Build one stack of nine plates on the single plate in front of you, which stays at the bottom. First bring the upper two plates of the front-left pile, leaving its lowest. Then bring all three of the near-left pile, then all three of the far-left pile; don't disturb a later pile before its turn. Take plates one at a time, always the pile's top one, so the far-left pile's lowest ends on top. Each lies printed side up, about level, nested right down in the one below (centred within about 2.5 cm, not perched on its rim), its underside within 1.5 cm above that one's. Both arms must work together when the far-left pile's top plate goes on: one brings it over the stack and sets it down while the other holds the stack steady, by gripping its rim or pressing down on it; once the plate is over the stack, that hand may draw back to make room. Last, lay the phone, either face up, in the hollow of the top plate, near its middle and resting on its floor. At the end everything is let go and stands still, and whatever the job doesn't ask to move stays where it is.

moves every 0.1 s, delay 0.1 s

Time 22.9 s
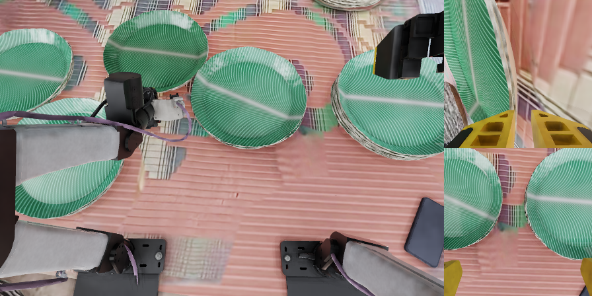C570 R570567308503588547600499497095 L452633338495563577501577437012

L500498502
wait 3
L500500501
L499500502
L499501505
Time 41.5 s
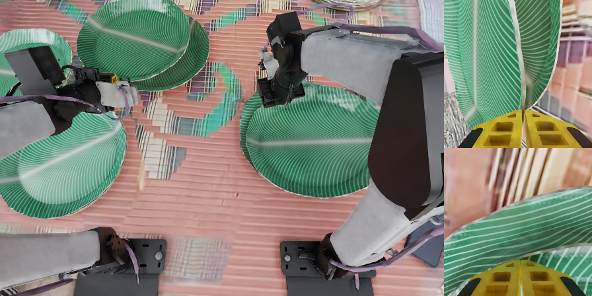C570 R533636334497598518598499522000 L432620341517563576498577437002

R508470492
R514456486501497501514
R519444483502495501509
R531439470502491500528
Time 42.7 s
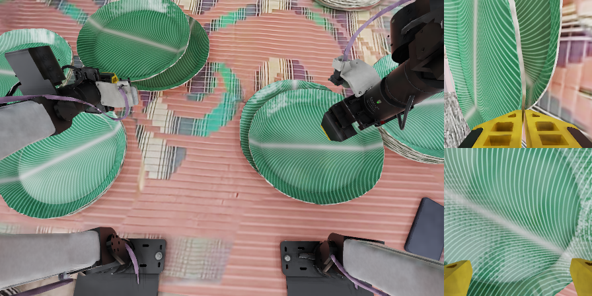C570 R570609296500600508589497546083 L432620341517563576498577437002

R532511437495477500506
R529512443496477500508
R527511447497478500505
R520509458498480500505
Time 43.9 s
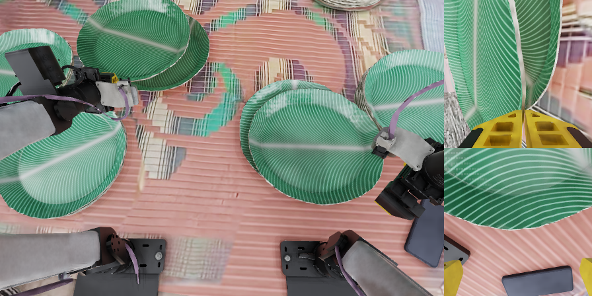C570 R585613273500600501573499568093 L432620341517563576498577437002

R497500496
R498500498
hold
hold
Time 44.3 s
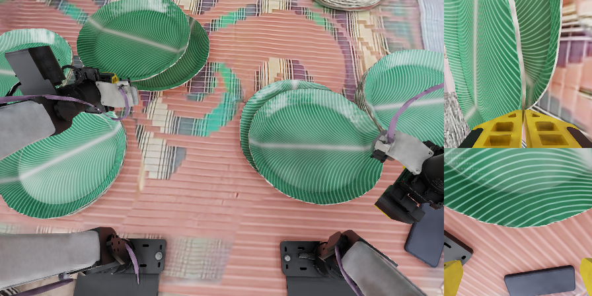C570 R585613271500600501573500569093 L432620341517563576498577437002

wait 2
R500511500
R501522499
R503531500
R506533504503500498500
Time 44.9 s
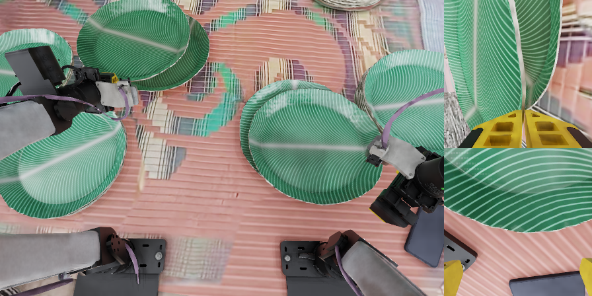C570 R583620269497600498573504568093 L432620341517563576498577437001

R506530510504499497500
R505527514504499497500
R502520518504499497500
R499516521504500497500
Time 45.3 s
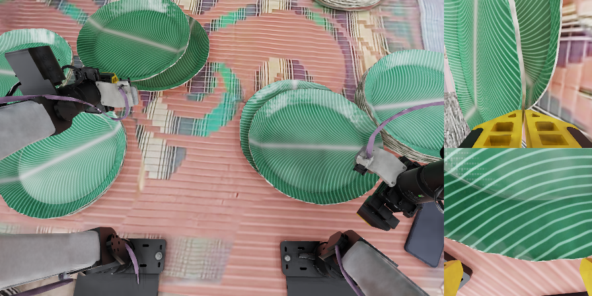C570 R582629270497600499572503569093 L432620341517563576498577437002

R495513521503501498500
R494512520503502498500
R493511519502503499500
R492510518502503499500
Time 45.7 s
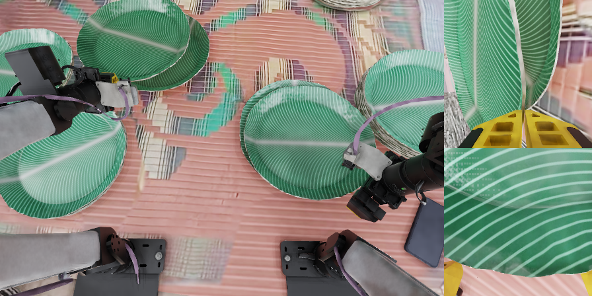C570 R580632273498600500571501570093 L432620341517563576498577437002

R492510519502504499500
R491510518502504499500
R490510518502504499500
R490510519502503499500
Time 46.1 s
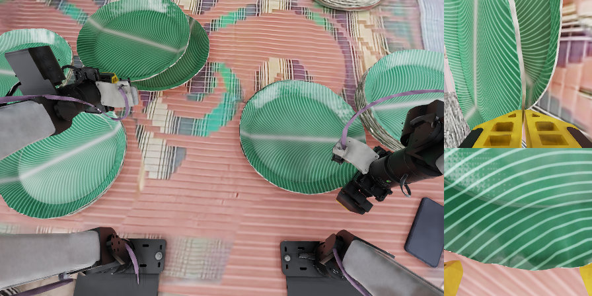C570 R576634277498600500571501570093 L432620341517563576498577437001

R488508521502503499500
R487507522502503499500
R485505524502503499500
R485503526502504499500
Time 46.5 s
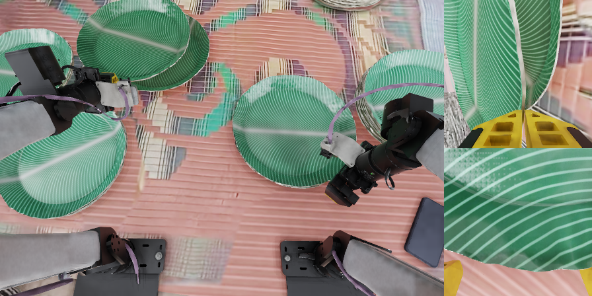C570 R570637281499600498571502570093 L432620341517563576498577437001

R485500529503504499500
R485498532504504499500
R485497532504504499500
R484498532504504499500
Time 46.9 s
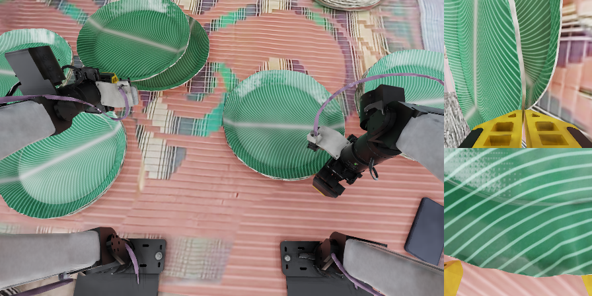C570 R565637287499600498571502570093 L432620341517563576498577437001

R483498531504504499500
R483498531504504500500
R483498532504504500500
R482498532504503500500
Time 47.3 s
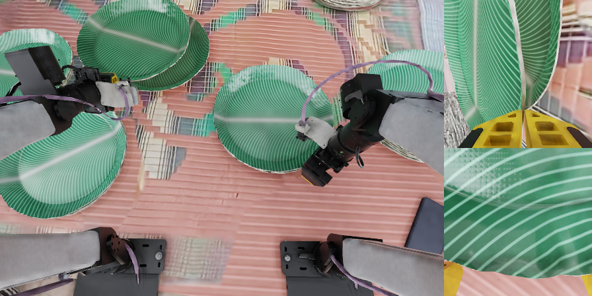C570 R560638293499600498572502570093 L432620341517563576498577437001

R481499532504503500500
R480499532504503500500
R480499532504503500500
R480499531504503500500
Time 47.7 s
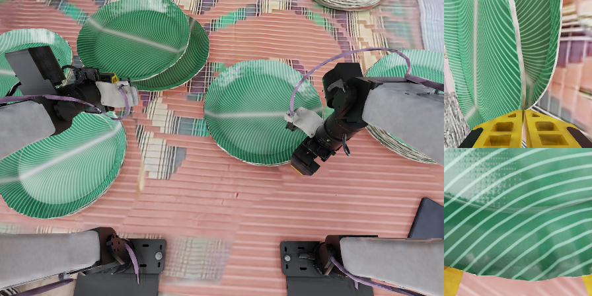C570 R554638299500600498572502570093 L432620341517563576498577437001

R481499530504503500500
R482499528504503500500
R488500522503502500500
R492500517503502500500
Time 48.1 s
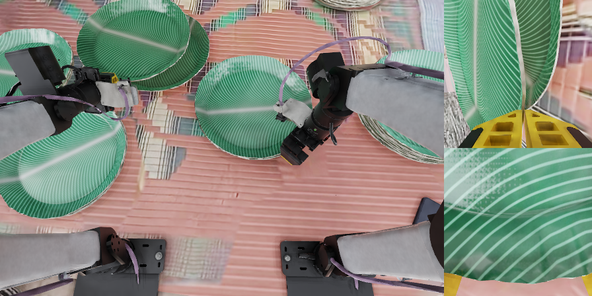C570 R550638304500600499572501569093 L432620341517563576498577437001

R496500513503502500500
R496499512503502500500
R496499512503501500500
R496499512503501500500
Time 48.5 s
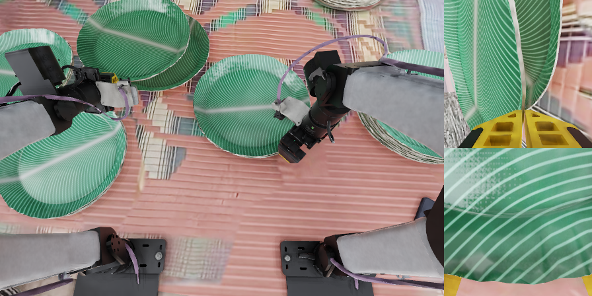C570 R549638305500600499573501569093 L432620341517563576498577437001

R497500511503501500500
R499500508
R500500505
R500500504
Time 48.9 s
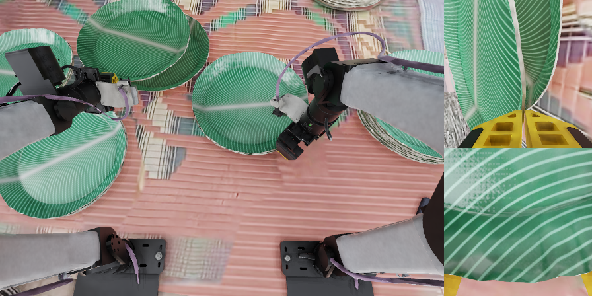C570 R549638307499600501573500568093 L432620341517563576498577437001

R500500502
hold
hold
hold
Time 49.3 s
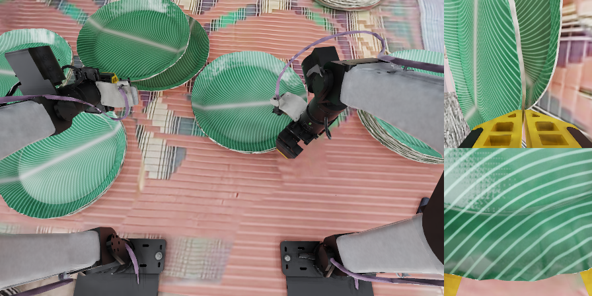C570 R549637307499600502574499568093 L432620341517563576498577437001

hold
R505495495
R509489490
R512473487
R513456484
R514437484500500500500
R514426484500500500500
R526436480502509499491
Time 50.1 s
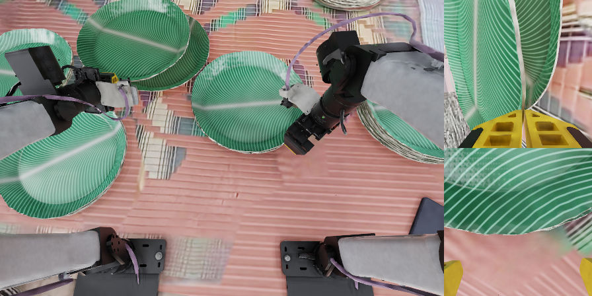C570 R552621308499600507575496566093 L432620341517563576498577437001

R538450475503516499491
R548470472504524499485 L508495495500501500500
R550480477507527499489 L517490491500502500500
R549486484510529499484 L530485482500504499500
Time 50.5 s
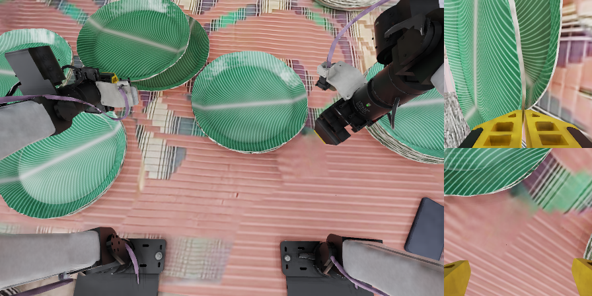C570 R566607304502599515587491548076 L433619341517563576497577437001

R548490486511529499490 L541482474500506499500
R548492489512530499485 L552489463498507499500
R548491493514530499490 L559498457496508499500
R548490494515530499484 L566506452495508499500
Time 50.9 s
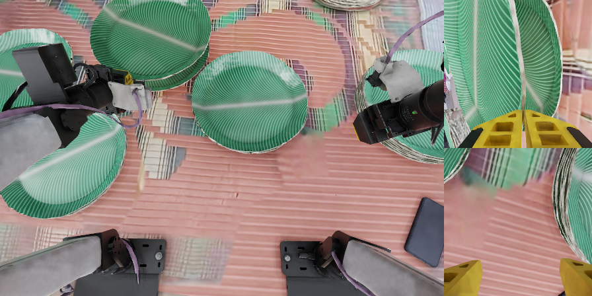C570 R582604300509597524598486517057 L451611333526559576490580441001

R548489495516530498489 L568509450495508500500
R547488496517530498485 L568510450496507500500
R547488497518530498490 L565509453496505501500
R548487498518530498485 L555513459497503501500
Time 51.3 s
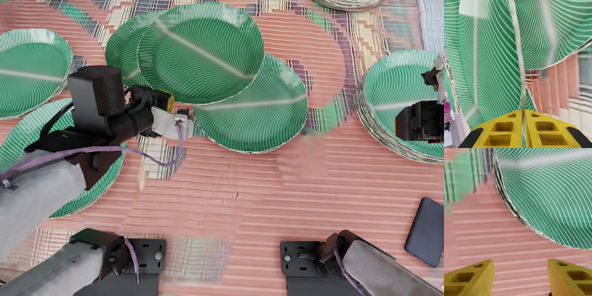C570 R600601298522592533596485478035 L482612315541561568478579443001

R549487498519530498489 L547516464497500501500
R550486499519530498485 L533522473498498501500
R551487498519531498490 L526521481500497500500
R550487499518530498486 L517519490501496500500
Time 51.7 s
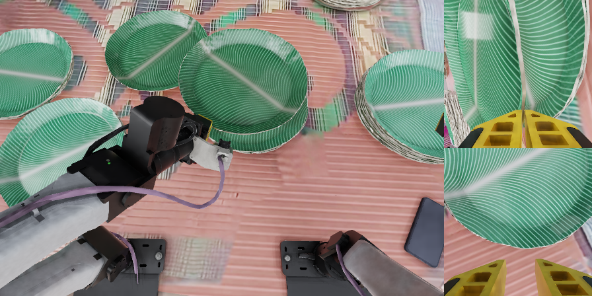C570 R616597296535586538584489447016 L497618304545564562472576442001

R550488499517530498491 L512516494502495499500
R546487500516527497493 L504507499502495499500
R543484500515524496500 L499502502503495498500
R537482501513520495493 L496500503502496499500
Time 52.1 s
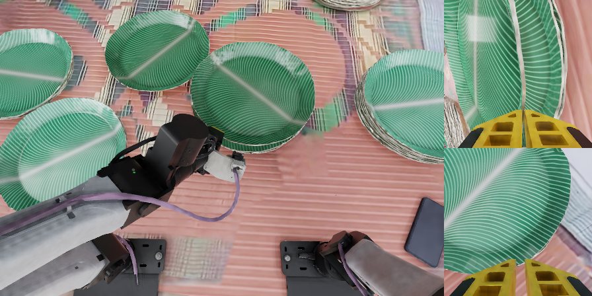C570 R627597295543582538568498427002 L500621303544563563473577442001

R531482500510516494500 L496501502502497499500
R522485500507511495500 L495502501
R515487500505507495500 L495503500
R512489499504505495500 L496502500
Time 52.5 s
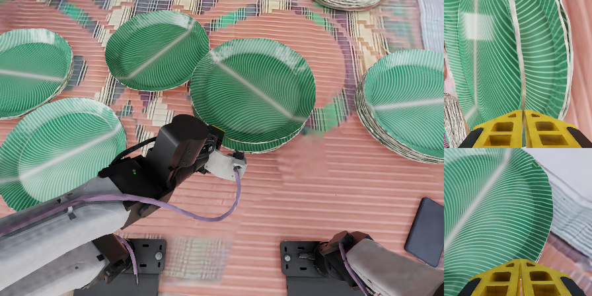C570 R631595296547579538561501421000 L499621303543563564474577442001

R511490499503503495500 L498501500
R510490499502503496500
R509491498502503496500
R508492499502502496500
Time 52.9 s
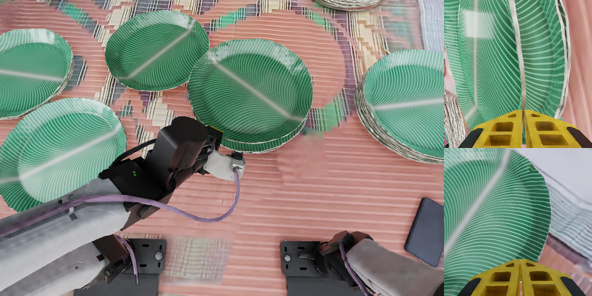C570 R633594296549578538560501420000 L499621303543562565475578442001

R505494499501501497500
R503496500
R501498500
R500498500
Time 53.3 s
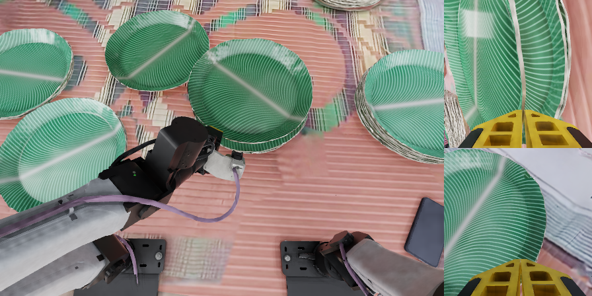C570 R634593296551577538559501419000 L499621303543562565475578442001

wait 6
R505501502502501503500 L500508500
R510503504505502507500 L501516499
R519507508508503512500 L501523499500499501500
R523515512510503518500 L502526500
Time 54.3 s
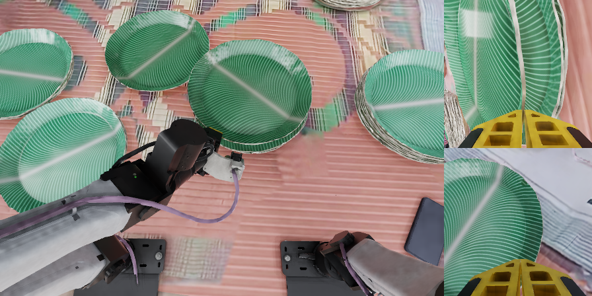C570 R640591296551576540556506417000 L498626302542564565475577441001

R526521516513503524500 L503519502
R527522519516504527500 L504512504
R527522520518504529500 L503506504
R526521521519504530500 L502504503
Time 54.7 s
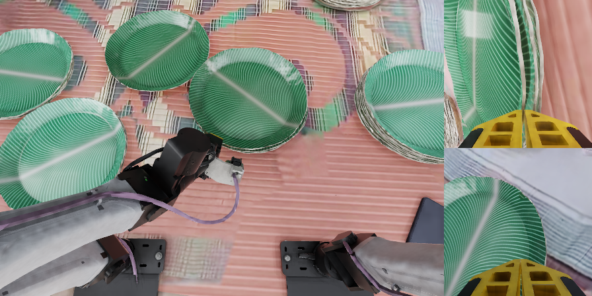C570 R652595300540579547548526416000 L499630303542563566475578442001

R525521522520504531500 L500503501500499500511
R524521522520504532500 L500503501499500500511
R522521522520504533500 L493501491499500501508
R522521522520504533500 L487498481
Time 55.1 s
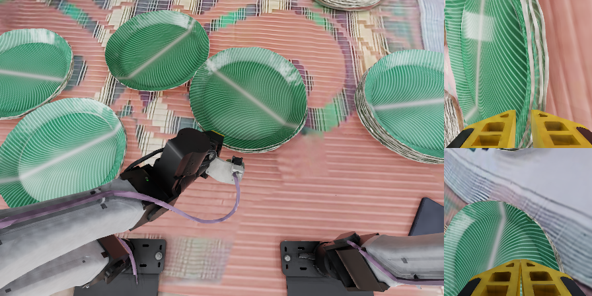C570 R666599306525576560534551421000 L499630303543561567476578443012

R521522521520504534500 L479484474499496502500
R521522521520504534500 L475472473498492502500
R517531521518503534500 L469479478496481504500
R513540521517503533500 L462494483493472507500
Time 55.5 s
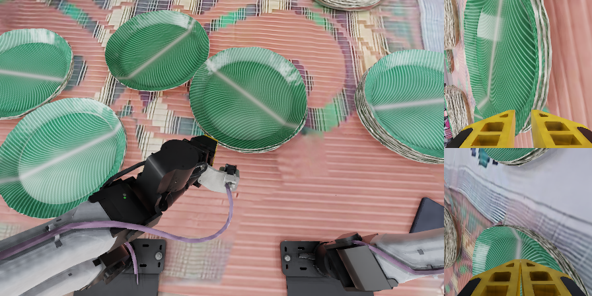C570 R679602312513568572515571431000 L495618296543556571483582446012

R502550519513501527500 L458507489491465509500
R493556517509500522500 L454507494493461509500
R489553514506499515500 L453504496495459507500
R490551514504499510500 L454499497497458506500
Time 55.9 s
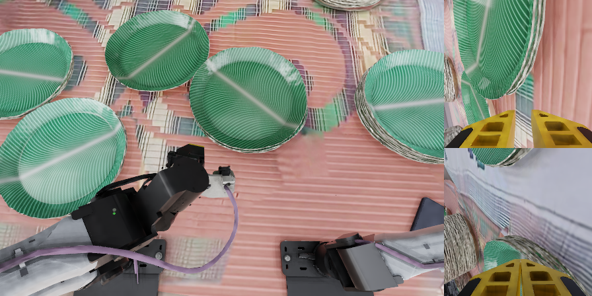C570 R681615315503563578499578437000 L486620292517564575497577436012

R492551512503499507500 L454497496499458506500
R491552513502499506500 L454496495500458506500
R490550514502498506500 L453495493500458506500
R490548514502498506500 L453494492501459506500
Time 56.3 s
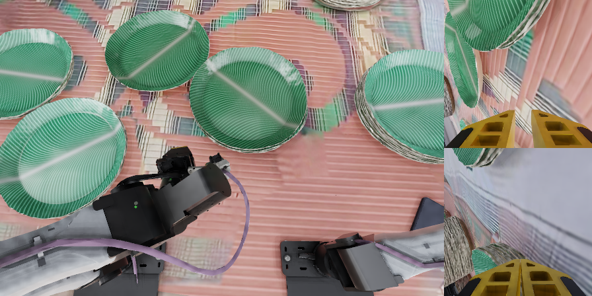C570 R681625317503562579497579438000 L476621291486567573520574436012

R490544512502498506500 L453492491501460506500
R488542510501498506500 L453491490501460507500
R488534508501498506500 L454490489500461507500
R488528506501498506500 L453489488500461508500
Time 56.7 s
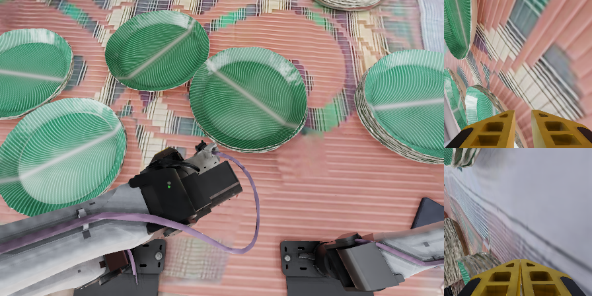C570 R681632319504561579498579439000 L467621290460567562542574447012

R487523505501498507500 L453489487499461509500
R486523504500498507500 L454490485498462509500
R485523504500498508500 L456496484497463509500
R485523504500498508500 L457501483496465508500
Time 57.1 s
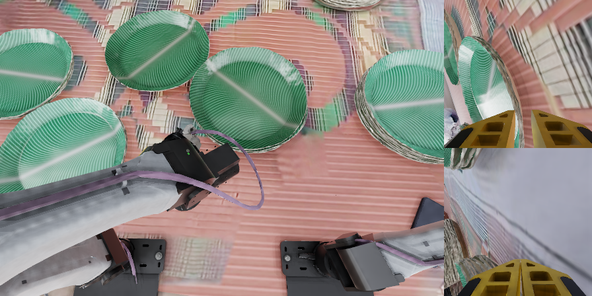C570 R682633320504560580499580440000 L455621289438566542558575468012

R487521503500498507500 L460518485495472508500
R490514502500498506500 L464533487495478507500
R495505501500499503500 L473538490495487506500
R498498500 L481537493496493505500
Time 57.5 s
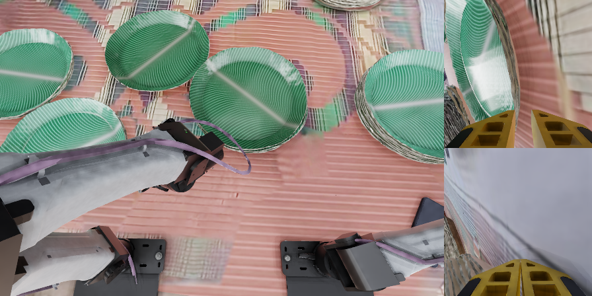C570 R678639321499561579495579439000 L445630286426564522561577482012

R500496500 L491526497498498503500
R500496500 L495518498498499503500
R501496500 L495511496497500504500
R501496500 L494508494496500505500
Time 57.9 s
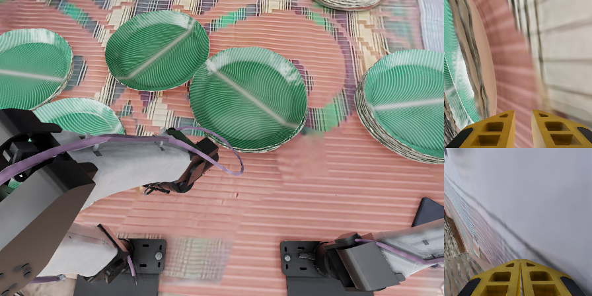C570 R678639321498561580494579439000 L445638287427565522563576485012

R501497500 L493505492495500505500
R501497500 L493506491495500505500
R501497500 L493506491495499505500
R502497500 L493506491494499504500
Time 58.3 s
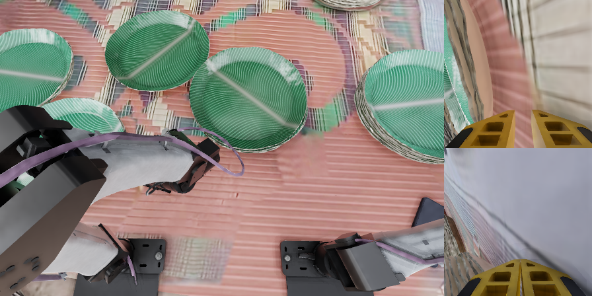C570 R678639321498561580494579439000 L445639288427564524562577484012

R502497500 L493506490494498504500
R502497500 L494507490494498503500
R502497500 L494507490494498503500
R502498500 L494507490494498502500
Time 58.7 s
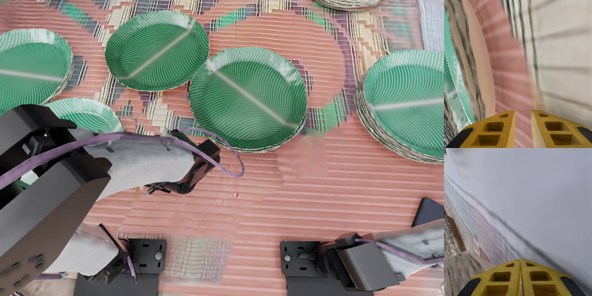C570 R677639320498561579493579439000 L444638288426563524560578484012

R502498500 L494507490494497502500
R502498500 L494507490494497502500
R502498500 L494507490494497502500
R502498500 L494507490494497502500
R502498500 L494507490494497502500
R502498500 L494507490494497502500
R501498500 L494507490494497502500
R501498500 L494507490494497502500
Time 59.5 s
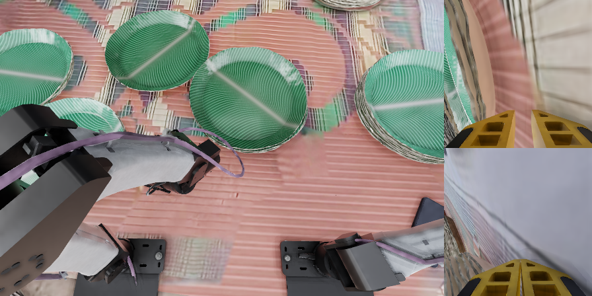C570 R678639321498561579494579439000 L444638288426563524560578484012

R501498500 L494507490494497502500
L494507490494497502500
L494507490494497502500
L494507490494497502500
L494507490494497502500
L494507490494497502500
L494507490494497502500
L494507490494497502500
L493497490494497502500
L491487490494497502500
L488477491494497502500
L484467492494498503500
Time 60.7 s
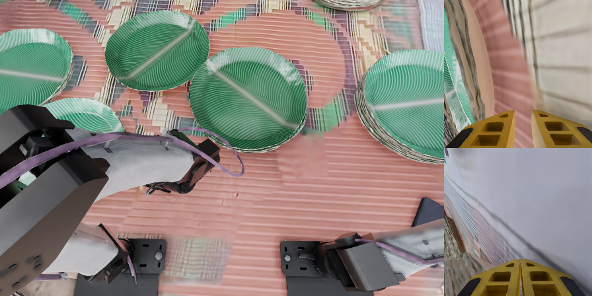C570 R678638321498561579494579439000 L445638288428565524563576486012

L479472493493500506500
L476481494491501508500
L479489494490502509500
L482491493491502509500
